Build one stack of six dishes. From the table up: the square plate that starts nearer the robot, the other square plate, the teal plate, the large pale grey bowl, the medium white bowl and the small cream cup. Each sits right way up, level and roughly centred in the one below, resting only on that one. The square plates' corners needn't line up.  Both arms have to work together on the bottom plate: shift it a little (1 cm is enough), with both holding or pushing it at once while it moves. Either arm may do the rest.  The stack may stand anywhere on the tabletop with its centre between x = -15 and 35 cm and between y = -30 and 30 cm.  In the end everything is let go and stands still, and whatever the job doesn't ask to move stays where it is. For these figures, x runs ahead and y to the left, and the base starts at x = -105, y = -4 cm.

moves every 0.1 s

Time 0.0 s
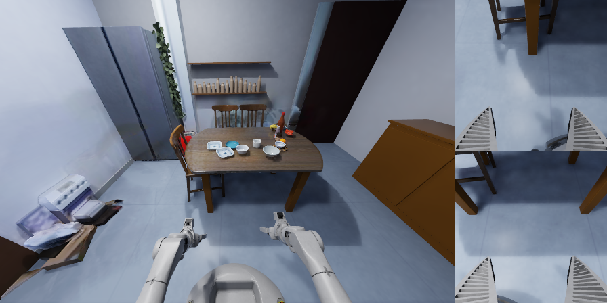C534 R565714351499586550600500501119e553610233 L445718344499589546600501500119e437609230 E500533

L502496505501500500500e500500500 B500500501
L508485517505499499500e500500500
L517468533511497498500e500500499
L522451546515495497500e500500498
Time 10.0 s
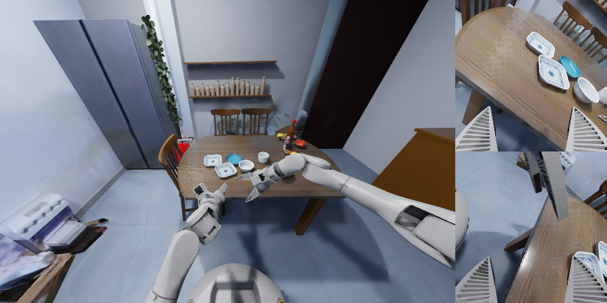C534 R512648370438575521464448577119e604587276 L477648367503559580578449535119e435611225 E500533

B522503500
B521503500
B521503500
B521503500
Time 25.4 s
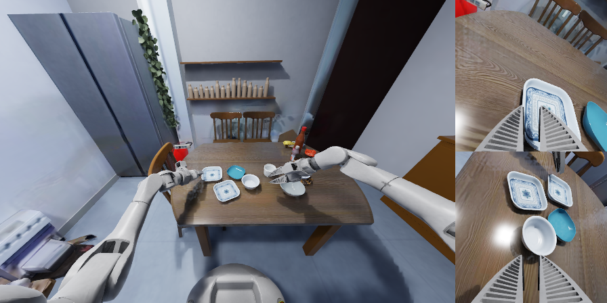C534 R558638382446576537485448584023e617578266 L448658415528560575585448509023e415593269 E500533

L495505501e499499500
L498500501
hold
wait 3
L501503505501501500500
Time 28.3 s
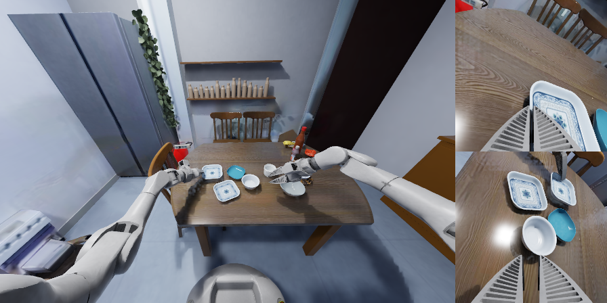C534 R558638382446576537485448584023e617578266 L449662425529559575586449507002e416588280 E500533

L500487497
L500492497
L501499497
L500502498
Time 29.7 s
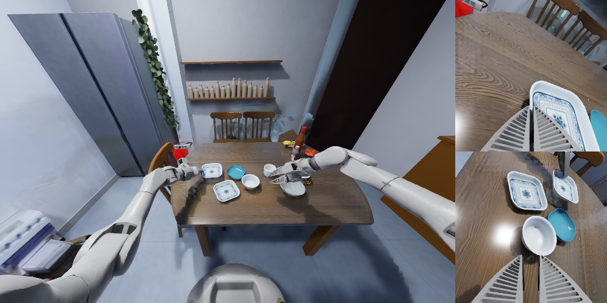C534 R558638382446576537485448584023e617578266 L450658424529560575586449508002e416589278 E500533

L520491494500499502499e508509493
L529484490500499502499e511513490
L533479485500499503499e514515487
L533474480500498503499e515516485
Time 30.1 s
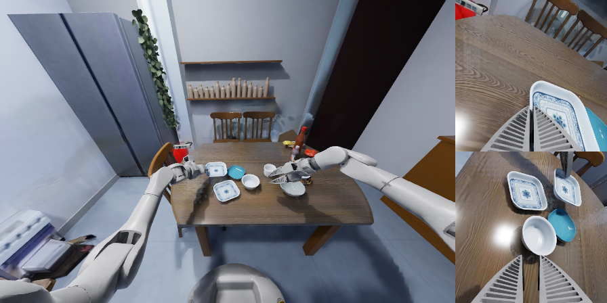C534 R558638382446576537485448584023e617578266 L459651420524561575588453510002e420594274 E500533

L531471476500498503499e516516483
L526469474501498503499e516516482
L520469474501498503499e515514483
L514473476501497502499e513511485
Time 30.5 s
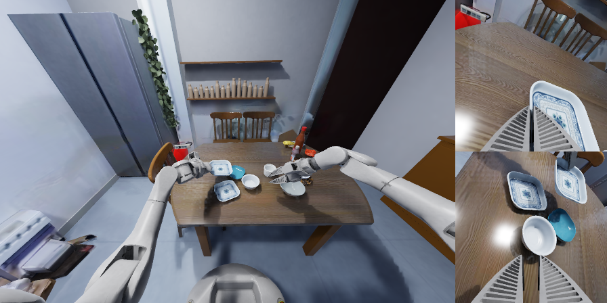C534 R558638382446576537485448584023e617578266 L467640411519562576589457513002e426599268 E500533

L510478481501498502499e511509488
L507487487e507505492
L504494494e503502496
L501499499
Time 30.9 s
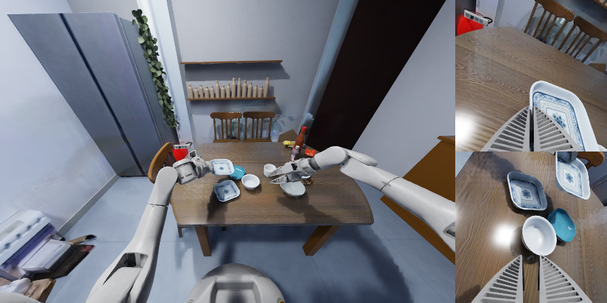C534 R558638382446576537485448584023e617578266 L469633405516561577590459514002e428602265 E500533

hold
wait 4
L503506495500498500499e504503493
L507522483499494500499e509510479
L512538466499490499499e514515461
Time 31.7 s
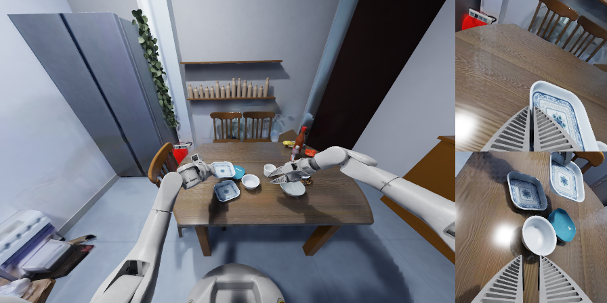C534 R558638382446576537484448584023e617578266 L472639401512562578589459519002e431604260 E500533

L515544452499488497499e518517448
L515540444499487496499e519514443
L512530448499488496499e518509449
L506518464499491497499e512504465
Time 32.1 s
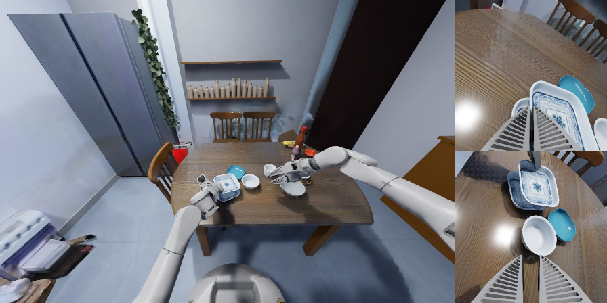C534 R558638382446576537484448584023e617578266 L479652382502562578583456533002e438609242 E500533

L500507484499496498499e505501485
L498501496
hold
hold
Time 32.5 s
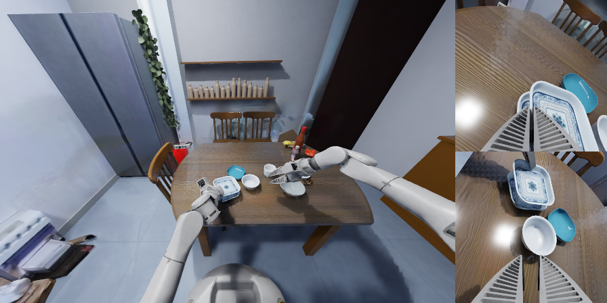C534 R558638382446576537484448584023e617578266 L478654380501563578582455535002e439609238 E500533

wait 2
L501505500
L500511500501500499499
L498509500
L496510500e508501493
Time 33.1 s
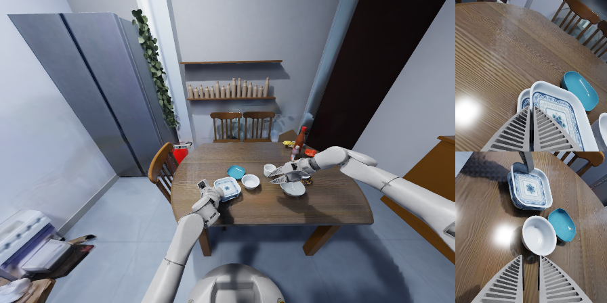C534 R558638382446576537484448584023e617578266 L478656380502562579582454534002e439609237 E500533

L497512501e510501493
L501511498
L500508499
L498507500
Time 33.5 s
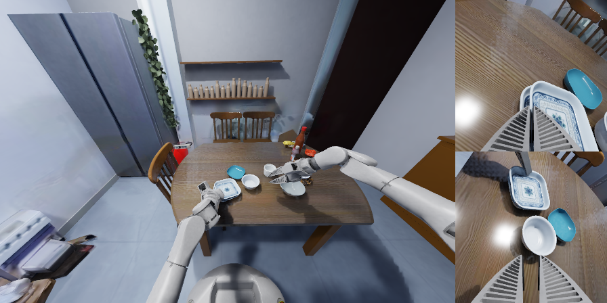C534 R558638382446576537484448584023e617578266 L479660380503562578582454534002e441609236 E500533

L497506500
L497504500
L498502501501499500514
L499501501501499500508e506501497
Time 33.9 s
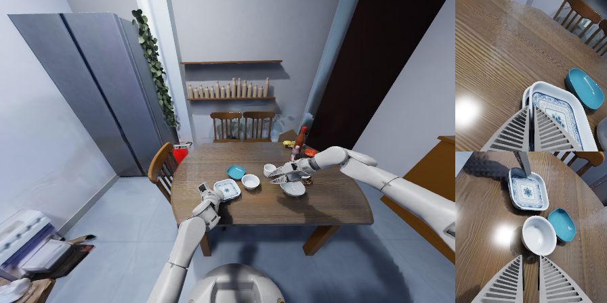C534 R558638382446576537484448584023e617578266 L479661380502561579581453534007e441609235 E500533

L500499499500499500509e507501496
L501498497
L499496495
L498495493
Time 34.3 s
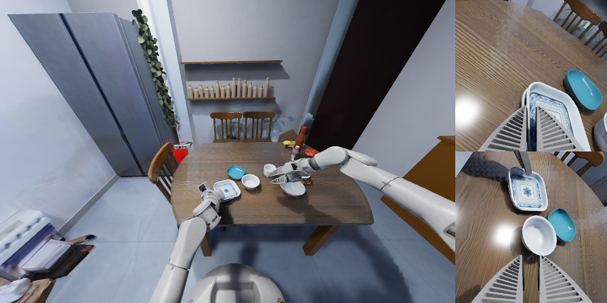C534 R558638382446576537484448584023e617578266 L479660379502561579581453535012e443609234 E500533

L499496491
L499496491
L500493492500501501512
L500489493500501501512e508500491
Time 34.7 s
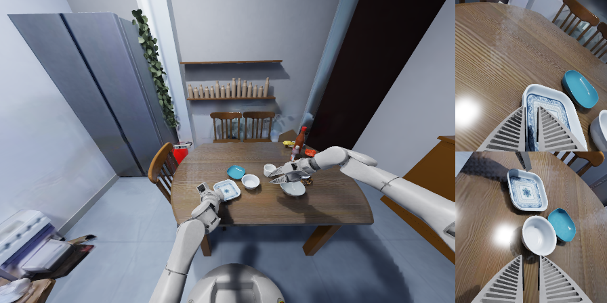C534 R558638382446576537484448584023e617578266 L479656376502561579581453534020e443609231 E500533

L499492494499500500507e511500492
L500491495
L499489494
L499491495
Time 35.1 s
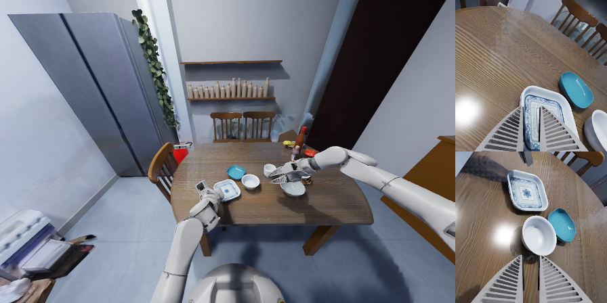C534 R558638382446576537484448584023e617578266 L479652374502561579581453534023e446609229 E500533

L499491495
L499489495e509500494
L499491495e510500494
L500496497
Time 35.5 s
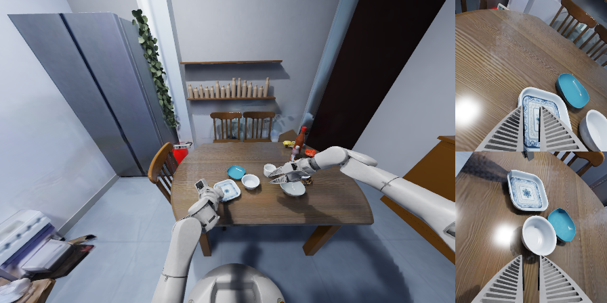C534 R558638382446576537484448584023e617578266 L479648373502561579581453534023e448609228 E500533

hold
L498501499
L497501500
L497501500
L498501500
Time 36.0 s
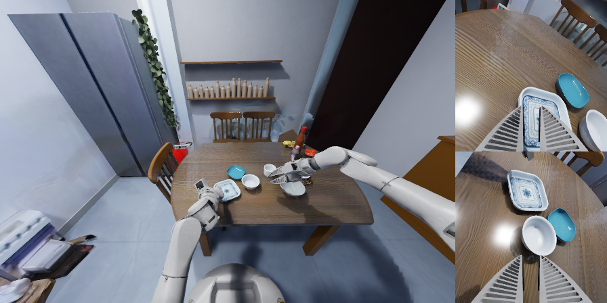C534 R558638382446576537484448584023e617578266 L479648372502562579581453535023e448609228 E500533

hold
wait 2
L504501503500501500500e498500503
L517502510500504500500e496501514
L534502520500508499500e493502530
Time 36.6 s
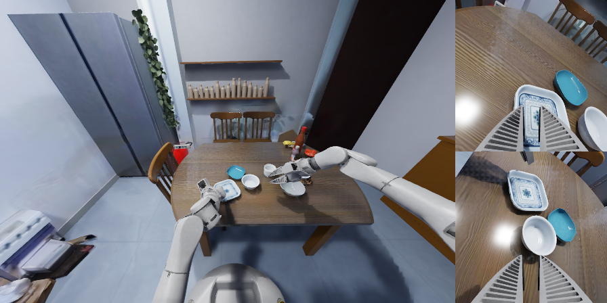C534 R558638382446576537484448584023e617578266 L484650375505562578582453532023e447609232 E500533

L544502530500511498500e490500545
L548502537500513499500e487497557
L545502542499514501500e485491566
L536501545498514503500e484484572
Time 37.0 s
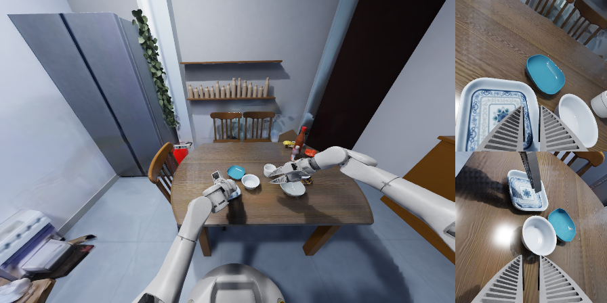C534 R558638382446576537484448584023e617578266 L503653388520564574586453517023e442607254 E500533

L523500547497512504500e483476574
L507497549497509505500e483469571
L490493551497506507500e484464566
L479490550497503507500e485460559
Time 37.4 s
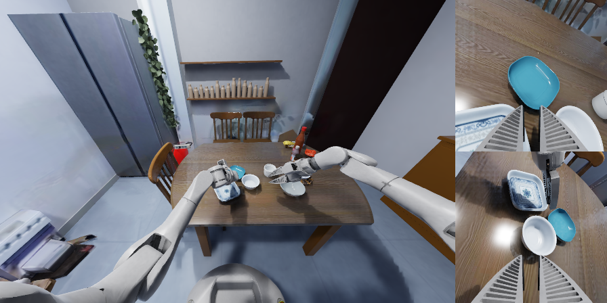C534 R558638382446576537484448584023e617578266 L506654405525571566591460509023e436596280 E500533

L472486546498501506500e486460549
L468483540498499504500e487464538
L472484531499498503500e491471528
L482488520e494481516
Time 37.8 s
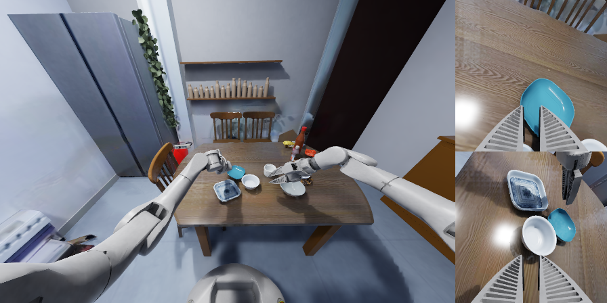C534 R558638382446576537484448584023e617578266 L497650417521574564593465511023e432584294 E500533

L492493510e498492507
L498496504
L501498501
L501498501
L501498501
L501498501
L501498501
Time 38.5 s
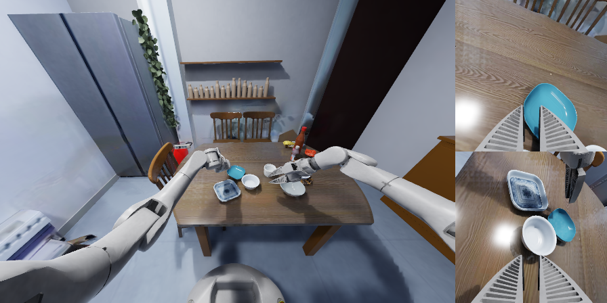C534 R558638382446576537484448584023e617578266 L494649420519574564593466511023e431582295 E500533

hold
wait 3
L500506502
L501512503
L499509502
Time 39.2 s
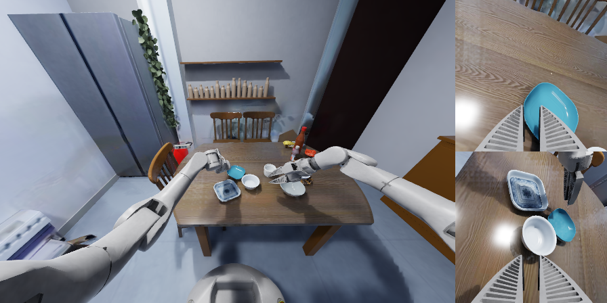C534 R558638382446576537484448584023e617578266 L495651420520574565593465511023e432582296 E500533

L500508503
L501512504
L501509503
L501508503
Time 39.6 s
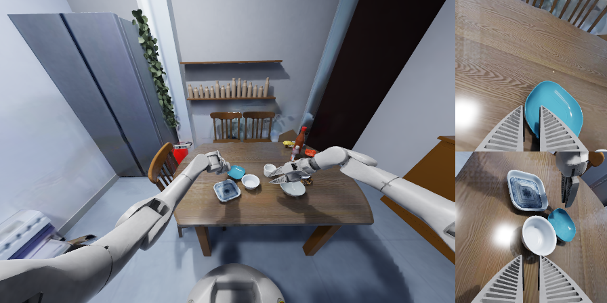C534 R558638382446576537484448584023e617578266 L495655421520574565593465511023e433581296 E500533

L501511504
L500509502
L500508503
L501511504
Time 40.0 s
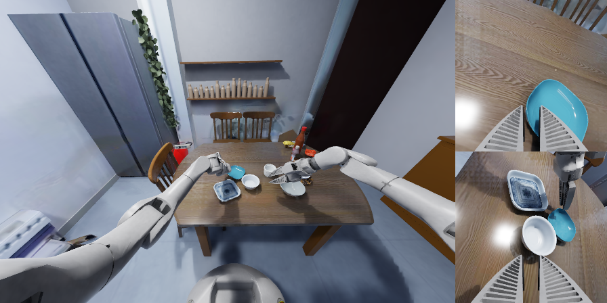C534 R558638382446576537484448584023e617578266 L495659422520574565593465511023e434581297 E500533

L501509503
L501506504
L502505506
L502506507
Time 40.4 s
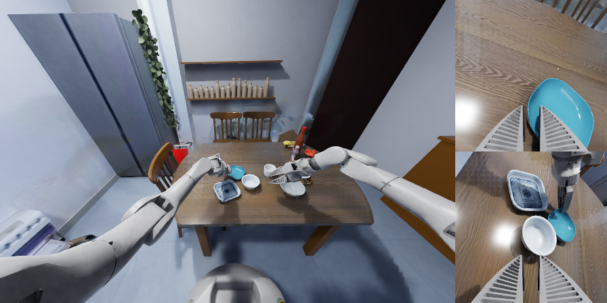C534 R558638382446576537484448584023e617578266 L496663424520574564593465511023e436579299 E500533

L502506507
L500505505500500501490
L498504504500500501490
L498502503500501501482
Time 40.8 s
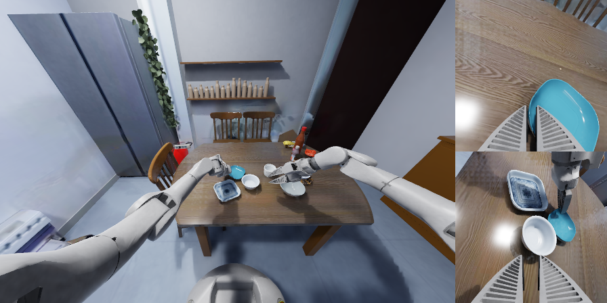C534 R558638382446576537484448584023e617578266 L496665426520574564593465511009e438578301 E500533

L499500501500501501488
hold
hold
hold
L499499499
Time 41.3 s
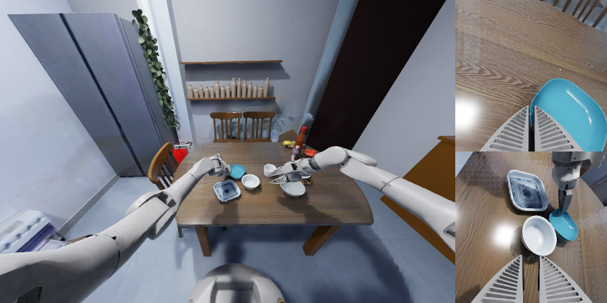C534 R558638382446576537484448584023e617578266 L496665426520574564593465511005e438577301 E500533

L499496500
L499490500
L500486500
L501492499
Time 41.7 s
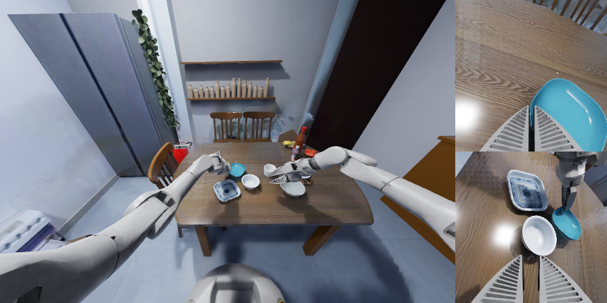C534 R558638382446576537484448584023e617578266 L496660427520574565593466511005e437577301 E500533

L500493498
L500490498
L500493498
L500493498
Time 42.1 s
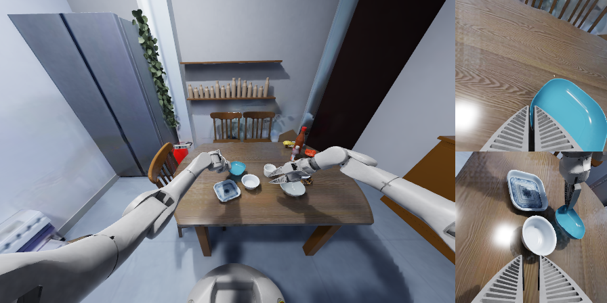C534 R558638382446576537484448584023e617578266 L496657427520574565593466511005e436577301 E500533

L500490498
L500493498
L500498498
hold
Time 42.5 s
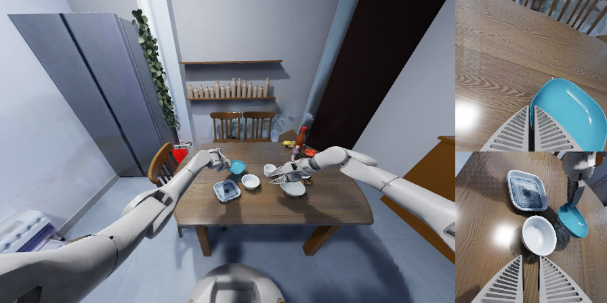C534 R558638382446576537484448584023e617578266 L495654427520574565593466510005e435577301 E500533

L500502498
L500502498
L500502498
L500502499
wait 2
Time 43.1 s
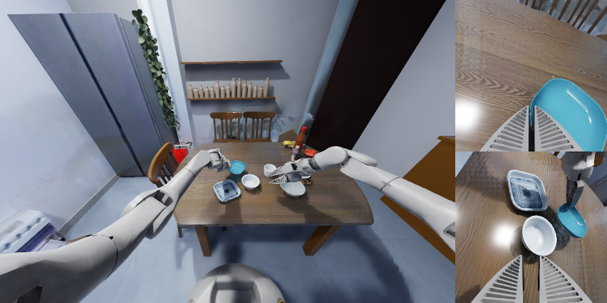C534 R558638382446576537484448584023e617578266 L495654426520574564593466511005e435577301 E500533

hold
hold
L498498499501501500496e495501497
L489495494502506500496e481503492
L478493484503512502496e464504485
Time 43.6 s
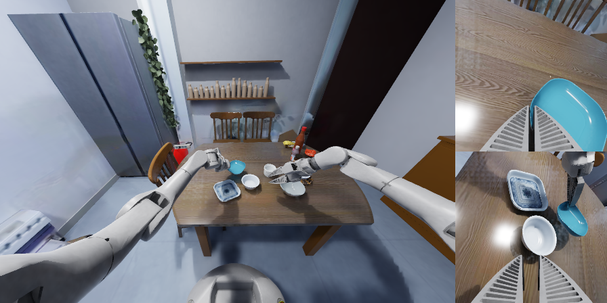C534 R558638382446576537484448584023e617578266 L494652425524573564594466504005e430577298 E500533

L469494471503516504496e452502478
L467497456502519506496e446498472
L468502441500521508496e446493469
L472506434498521509496e452489470
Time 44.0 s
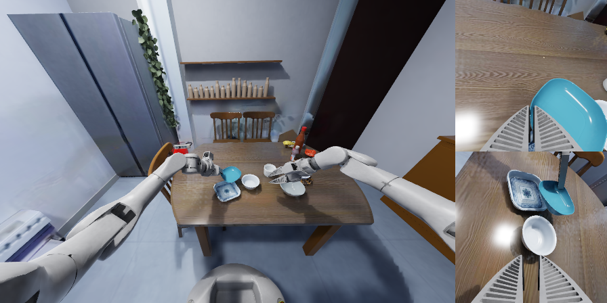C534 R558638382446576537484448584023e617578266 L485650406536574557593473476005e411577288 E500533

L477509439497518508496e462488475
L484508458497511506496e477491484
L491505481498504503496e490496493
L497501496
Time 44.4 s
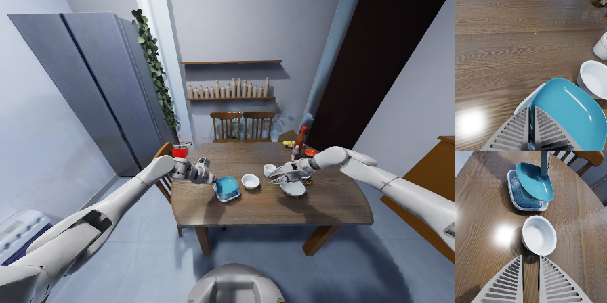C534 R558638382446576537484448584023e617578266 L480652392539578550591477465005e402574283 E500533

hold
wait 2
L500506500
L500512500
L499511501
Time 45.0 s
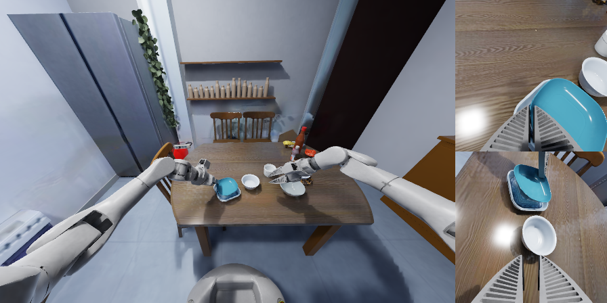C534 R558638382446576537484448584023e617578266 L480655391539578549591477465005e403574282 E500533

L500511501
L500513502
L501511501
L501508502
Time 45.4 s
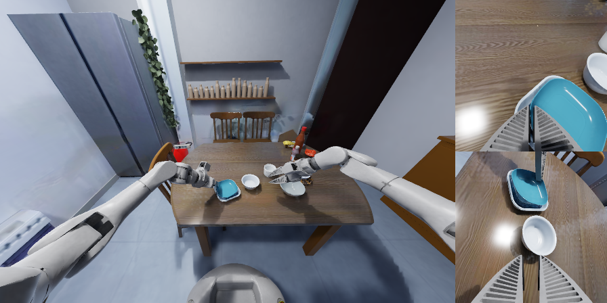C534 R558638382446576537484448584023e617578266 L480660391539578549591477465005e403575282 E500533

L501507502
L500506501
L501504501
L501502501501500501514
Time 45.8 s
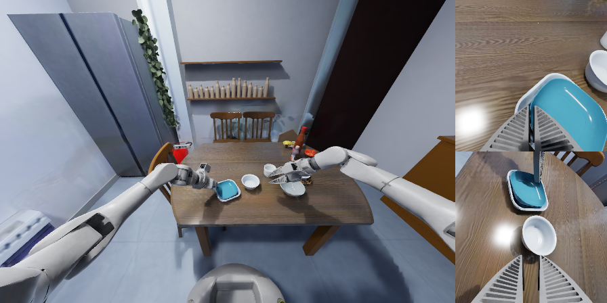C534 R558638382446576537484448584023e617578266 L480662391538578549591477465006e404575282 E500533

L502500501501500501505
L502498500501500500507
L501497499
L498494498
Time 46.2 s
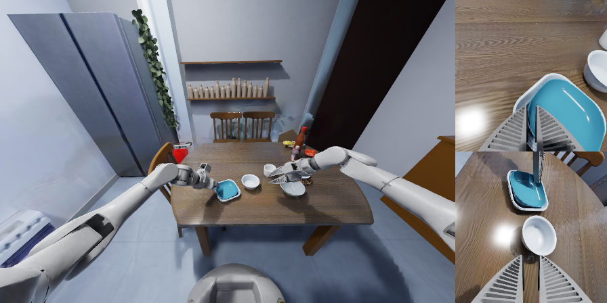C534 R558638382446576537484448584023e617578266 L480661391539578550591478464012e403575282 E500533

L496493496
L495494494
L495495494
L496492495500500501512
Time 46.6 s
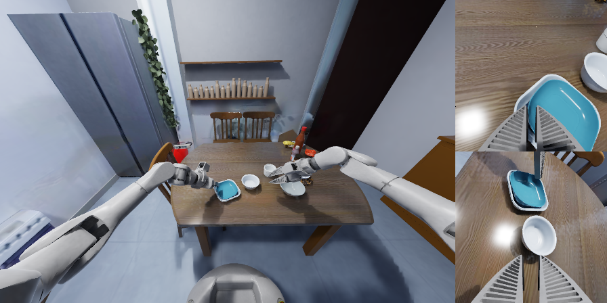C534 R558638382446576537484448584023e617578266 L479657389539578550591478464015e401575280 E500533

L496489495500500501512
L496489495500500500507
L496489495
L496489495
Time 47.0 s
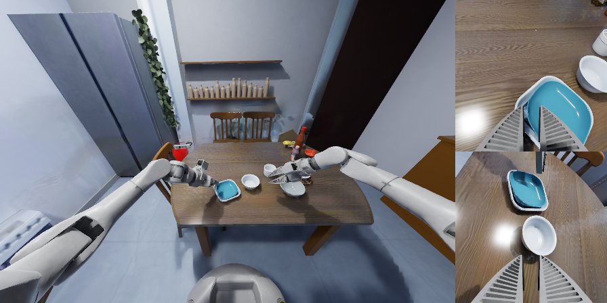C534 R558638382446576537484448584023e617578266 L478652388539577550591477465023e400574279 E500533

L496489495
L497495497
L498500498e497495501
Le498495502
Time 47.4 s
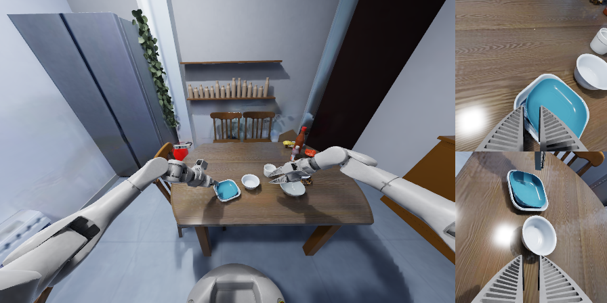C534 R558638382446576537484448584023e617578266 L477651386539578549591477464023e398573278 E500533

L498497504
L500497504
L500498503
L500498502
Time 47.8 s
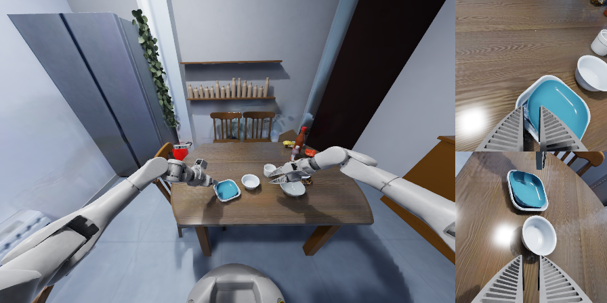C534 R558638382446576537484448584023e617578266 L477650387538578550591478465023e397572278 E500533

hold
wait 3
L481494499e491493493
L440479495500499499500e472477476
L412468485e461462463
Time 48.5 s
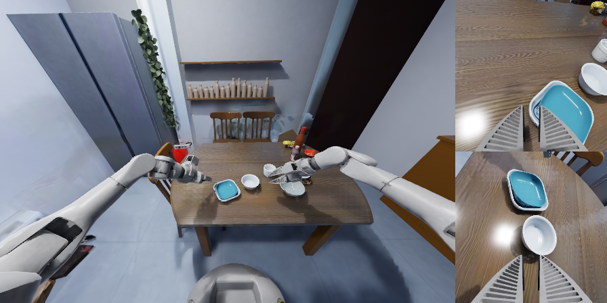C534 R558638382446576537485448584023e617578266 L463642387540576552591476465023e392567273 E500533

L426476480498501503500e469464469
L464494484497501503500e487482486
L490502492
L499504495
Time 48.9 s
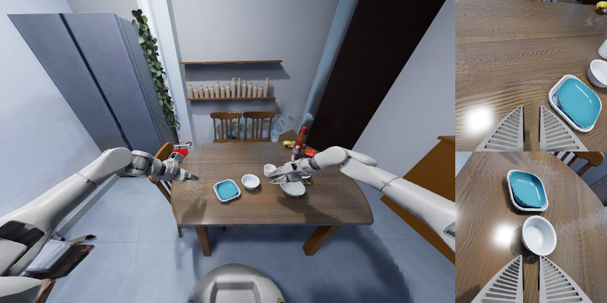C534 R558638382446576537484448584023e617578266 L449637383538577550591478465024e386559267 E500533

L499503496
L499503497
L499502497
L500502497
L500501498
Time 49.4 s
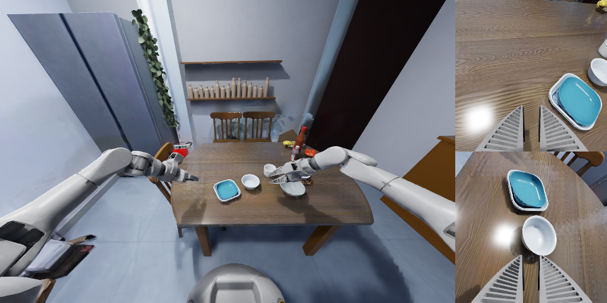C534 R558638382446576537484448584023e617579266 L449638383538578550591478465024e386559266 E500533

hold
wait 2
R506499504499503501500e499500501
R522499515496511505500e498501503
R545500526491523509500e497501505
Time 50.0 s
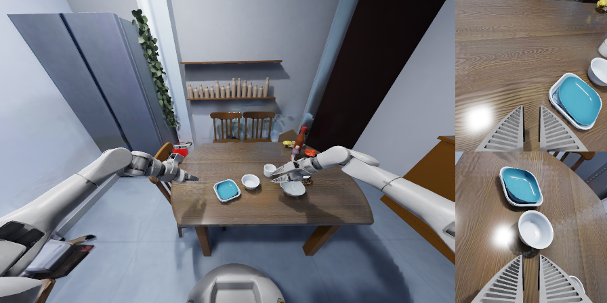C534 R564638386447575540496451587023e617579267 L449638383538578550591478465024e386559266 E500533

R565502532487533514500e495502507
R578506529484539519500e494502508
R583514518481542523500e493502510
R580518506479543527500e493502510
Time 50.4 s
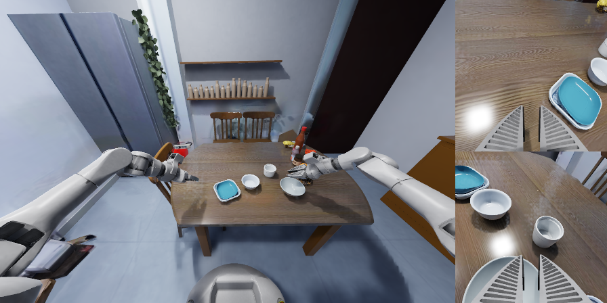C534 R592640396451572550548475584023e615579269 L449638382538578550591478465024e385559266 E500533

R568523493478542530500e492502510
R552524484478539532500e493502510
R535522479480533532500e493502509
R521516480484527528500e494501508
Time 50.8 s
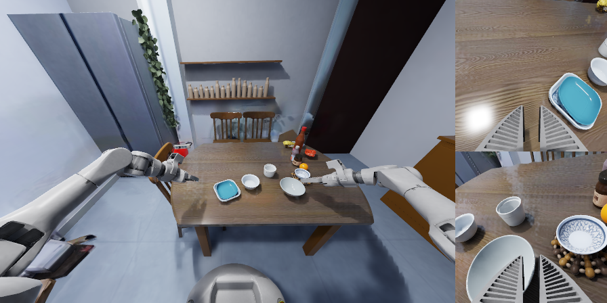C534 R617650390449565557586532540023e612580274 L449638382538578550591478465024e385559266 E500533

R510510485489520522500e496501505
R502508489493511514500e497501502
R501505494496505506500e499500501
hold
